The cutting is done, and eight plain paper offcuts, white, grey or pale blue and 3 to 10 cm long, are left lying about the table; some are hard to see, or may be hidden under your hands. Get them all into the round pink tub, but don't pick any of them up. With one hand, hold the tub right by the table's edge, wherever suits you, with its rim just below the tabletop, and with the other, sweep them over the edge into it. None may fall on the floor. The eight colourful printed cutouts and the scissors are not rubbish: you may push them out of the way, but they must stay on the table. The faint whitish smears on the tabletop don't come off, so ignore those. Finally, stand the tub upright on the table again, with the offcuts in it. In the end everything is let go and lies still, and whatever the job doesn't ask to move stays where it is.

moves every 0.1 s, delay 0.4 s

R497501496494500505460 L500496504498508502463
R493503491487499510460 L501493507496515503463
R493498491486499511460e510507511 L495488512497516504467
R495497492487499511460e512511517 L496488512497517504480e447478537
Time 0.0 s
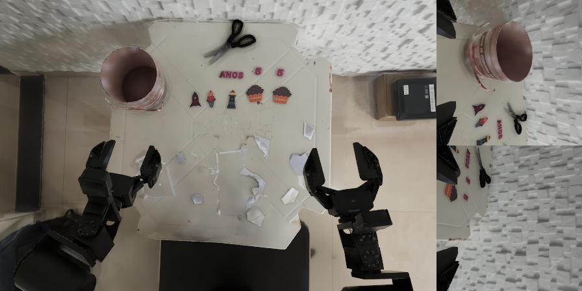C585 R554685265487522597599501513083e565667118 L440688268511556582599503485083e413679151

R495499490487499510463 L496489513496517505494e440466533
R495500488486500510473 L495491513496517505500
R492502485487500510485e488519526 L497493514496517505500
R491505483487501510494e489516524 L498497513496517505500
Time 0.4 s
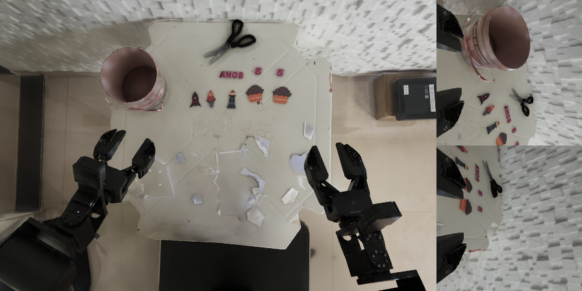C585 R549687261480539590597522512039e565670122 L441686270529562573592504461047e401674162

R491512480484501502500 L498498513496518504500e458442520
R491511481484500494500 L498501511495518505500e465441520
R487511479484499492500e546501523 L496503511495517506500
R481516473481498491500e570489514 L497503512496517505500
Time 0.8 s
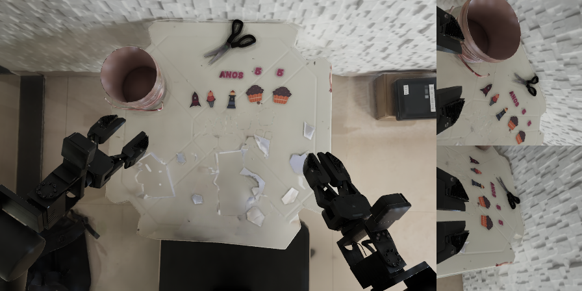C585 R543690253470554579591540507013e563677132 L441683275542568560579506439046e381657174

R483516475484497494500e558486508 L497502509498510503500
R480518473485497495500e542488511 L497502509498508503500
R480517472485498494500 L500502509496513503500
R480512478488497496500 L498500510498511503500
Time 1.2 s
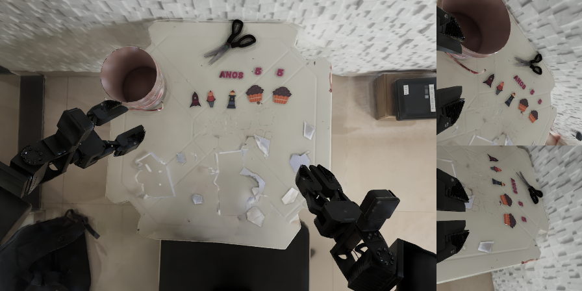C585 R540693246477570567594533498012e569680142 L441683280552574543559506420046e371639183

R480512479489498496500e548480529 L499500511498510503500
R480514475487499495500e582455555 L501502511497513502500
R481513474488497496500 L502501511498511502500
R482513474488497495500 L501501511497511502500
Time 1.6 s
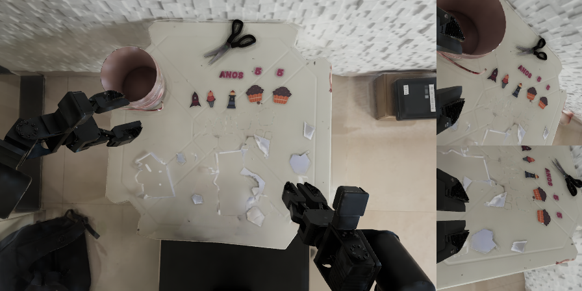C585 R532699236482585550597525493012e592672151 L440684283555578531545504411046e371635192

R480514472486498494500e530445604 L501501511497513503500
R486514474488498493500e515448598 L500501511498510503500
R489519470485499491500e496450601 L501500506499505501500
R492522469484499489500e482451600 L501499502
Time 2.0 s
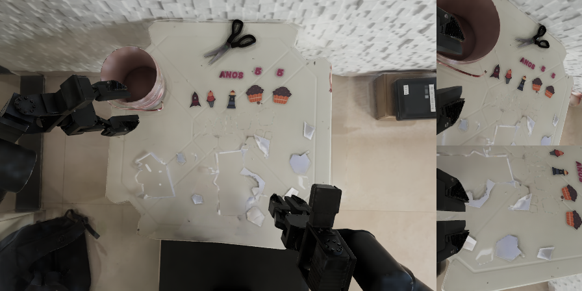C585 R525703228485592537598520491012e607661169 L440684286556580519530501405046e373635198

R494522471485499488500e473461586
R502517482490499489500e477470560
R503512490494499492500e482483535
R496508490495499496500
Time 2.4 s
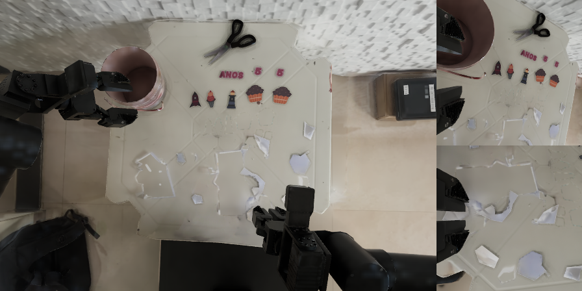C585 R515707218487597519599515491012e609648199 L440685289556582512522500402046e376636204

R493506490495499498500
R494505492496500498500e486495516
R495504495497500498500e487490518
R497503496497499498500
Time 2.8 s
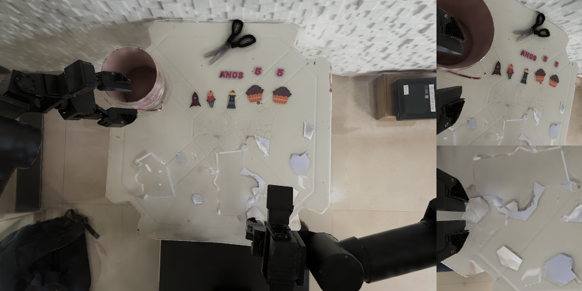C585 R515712213496599509599505491012e602642215 L440685289556582512522500402046e376636204

R497503496
R496503496498500499500
R497503494497500499500e488488516
R497502497e488482518
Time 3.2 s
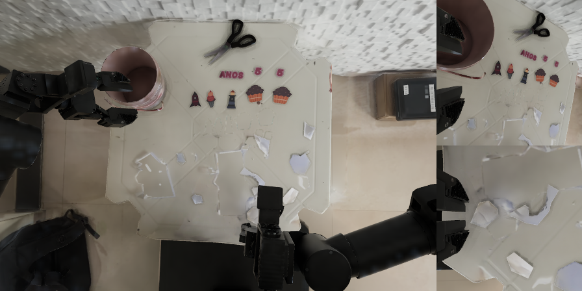C585 R513713209499600503600502491012e597640221 L440685289556582512522500402046e376636204

hold
hold
hold
hold
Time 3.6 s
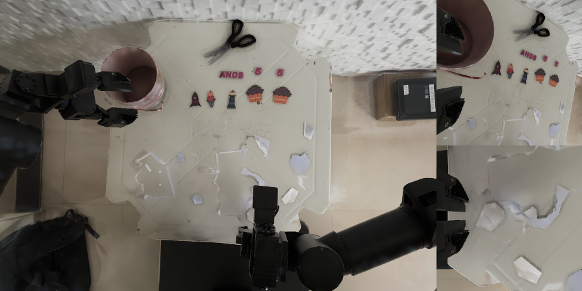C585 R511714208499600500600501491012e595639224 L440685289556582512522500402046e376636204

R503502507499508499500 L500511501
R507504516499516499500 L500522502
R509505522500519500500 L499526501
R508505521500519500500e505491500 L499523500
R508505520500519500500e502489504 L499521500
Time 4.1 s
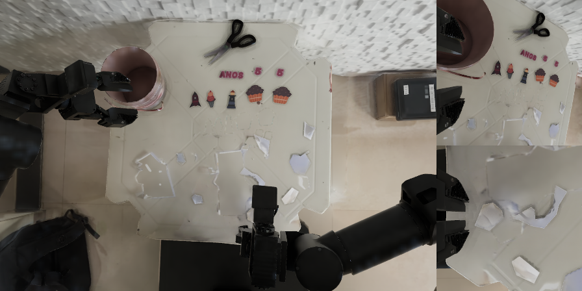C585 R512714209500600500599500488012e594636225 L441685289556582513521500402046e376637203

R509504523501518500500 L499520500
R507503513501511499500 L499512500
R505503512501509500500e499494503 L499505500
R504503511500510500500e499492504
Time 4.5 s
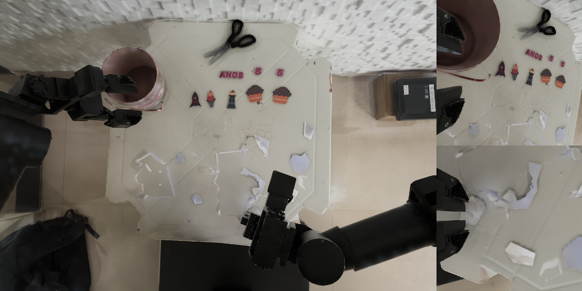C585 R515717218500600499591500458012e596636224 L441695289556582512521500402046e377639203

R506502514501511499500
R503502509500507500500
R501504504500503500500
R501506502e497494505
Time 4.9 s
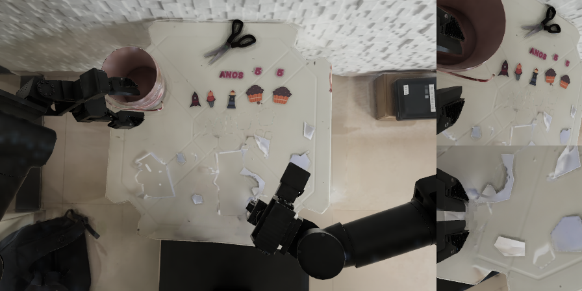C585 R518718223500600500583500444012e597634224 L441697289556582512521500402046e378640203

R501508501e496492506
R501506502
R501505501
R501504501
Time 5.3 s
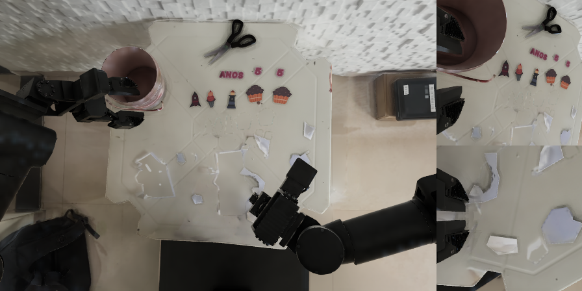C585 R518719224500600500580500441012e596634225 L441698289556582512521500402046e378640203

R501505501
R500503500
hold
hold
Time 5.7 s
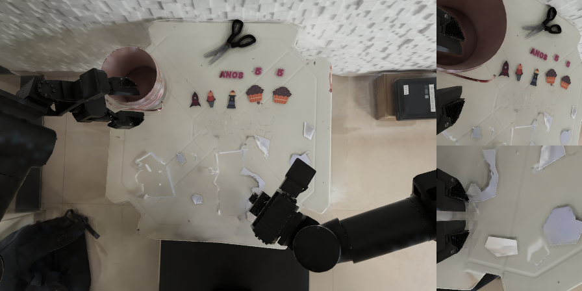C585 R518721224500600500581500441012e595633226 L441698289556582512521500402046e378640203

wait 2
R500501500 L500500500500500500460
L500500500500500500460
R501501500 L500500500500500500464
R500501500 L500500500500500500483
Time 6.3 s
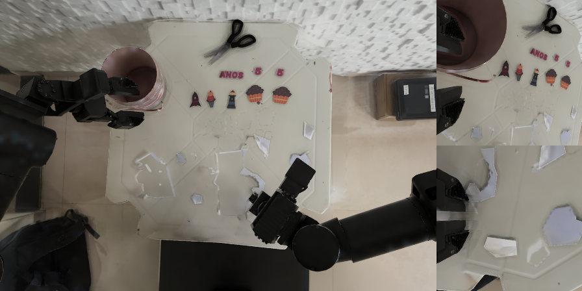C585 R518722224500600500581500441012e595633226 L441698289556582512521500402046e378640203

R500502500 L500500499500500500491
L500500499500500500491
L500497499500500500491
R500501500 L500493500
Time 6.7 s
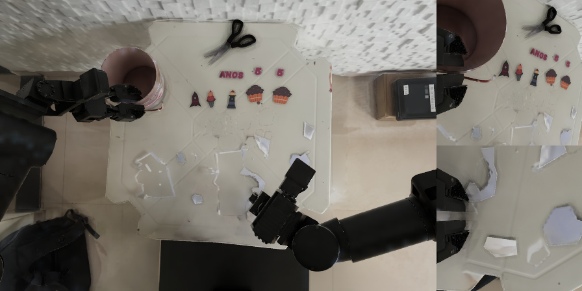C585 R518722224500600500581500441012e595633226 L441698289556582512521500402011e378640203

L499485496
R500501500e499496502 L498478493
L498482481501503500491
L499489470501505500491
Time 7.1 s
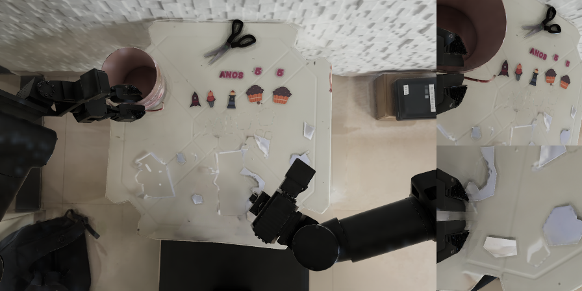C585 R518723224500600500580500441012e595633226 L441697289556582512521499402011e377640202

L499495470500505500491
L499498469500505500491
L500499466500506501491
L499500462500507501491
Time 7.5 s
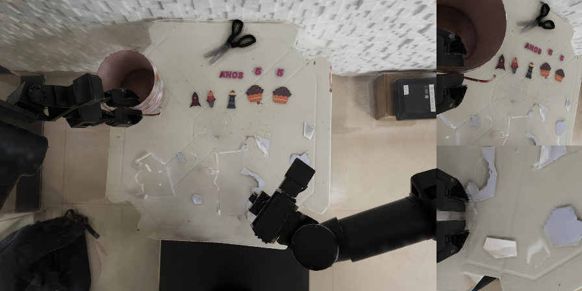C585 R518723224500600500581500441012e595632227 L441691282557582510518500402011e374636198

L500499475500504500491
L499500475499504501491
L501499468500506500491
L500500463500507500491
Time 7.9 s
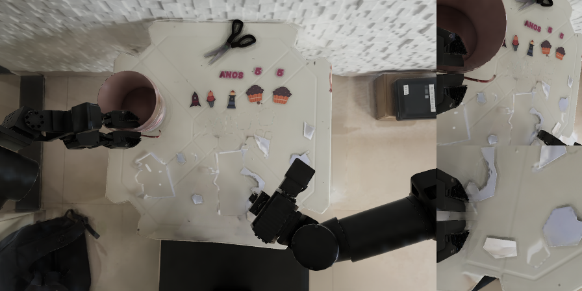C585 R518723224500600500581500441012e595632227 L441690268558582506509500400011e369628190

L498501474500504501491
L499501473499504501491
L500501466499506501491
L500501461499506501491
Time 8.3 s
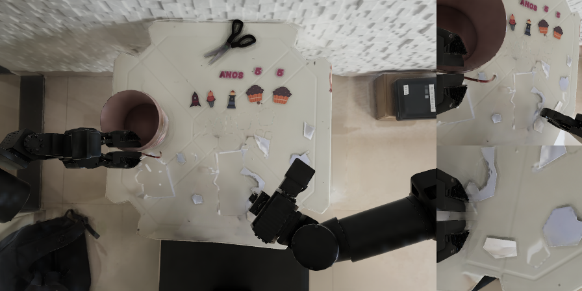C585 R518723224500600500581500441012e595632227 L442690256558581501502500400011e365617184

L499501473499504500491
L499501473499504500491
L500501468500505500491
L500501461499507501491
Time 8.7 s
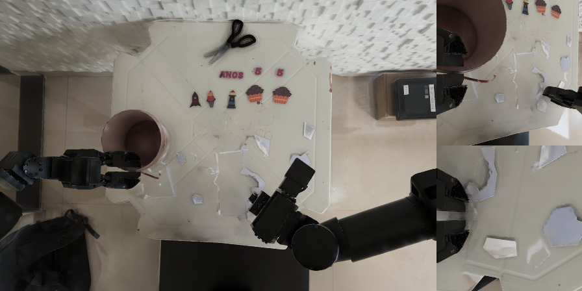C585 R518723224500600500581500441012e595632227 L442690243557582497494500400011e365603178

L499501474499505501491
L500500475500504500491
L501499468501505500491
L500500463499506501491
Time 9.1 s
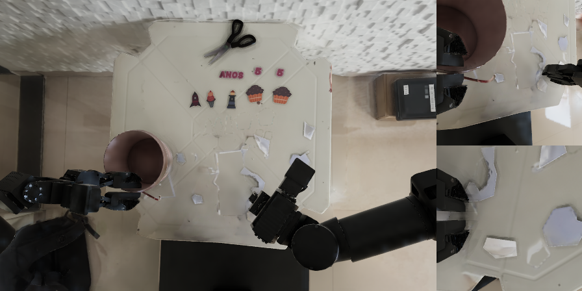C585 R518723224500600500581500441012e595632227 L442690232557582493487500401011e366593175

L500500474499504501491
L500500480500503500491
L500499480500503500491
L500500481500503500491
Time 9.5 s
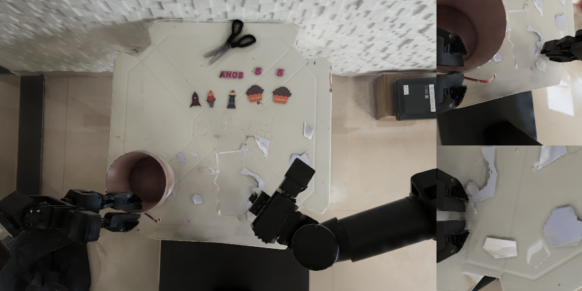C585 R518723224500600500581500441012e595632227 L442690220556582488480500402011e369585172

L500500485
L500500488500502500491
L500499490
L500499492
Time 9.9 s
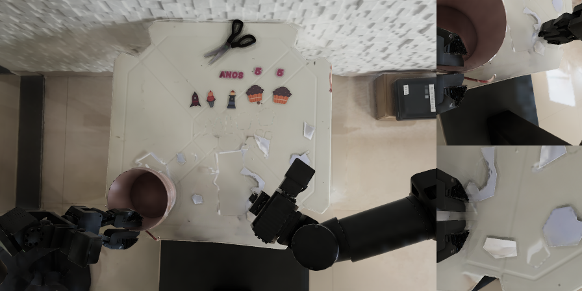C585 R518723224500600500581500441012e595632227 L442690212556582486475500403011e371580169

L500499493500501500491
L500499493
L500499493500502500491
L500500494
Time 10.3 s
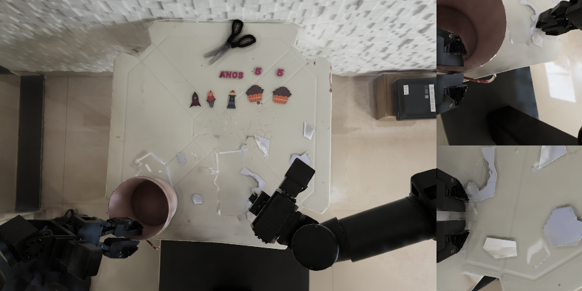C585 R518723224500600500581500441012e595632227 L442690208555582485474500404011e372577168

L500500496
L500500498
hold
hold
